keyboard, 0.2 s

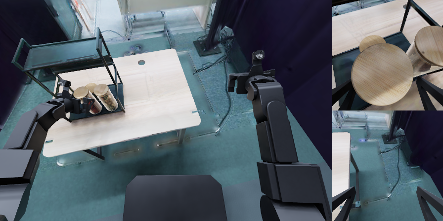R 294 448 385, 11 55 83, 99 -15 -3, 99. L -398 575 374, 21 65 74, 97 -2 -25, 91. Base. Camera 715, -2 88 47, 100 2 0

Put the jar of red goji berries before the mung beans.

L> a12 r14 s31
